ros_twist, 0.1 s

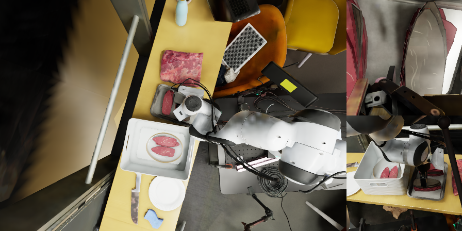R 520 -215 64, -1 0 -100, -98 19 1, 89. Camera 603 -141 1175, 0 -3 -100, -100 2 0

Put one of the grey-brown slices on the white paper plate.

twist: {linear: {x: 0.000, y: 0.000, z: 0.000}, angular: {x: 0.00, y: 0.00, z: 0.00}}
gripper: {position: 0.089}
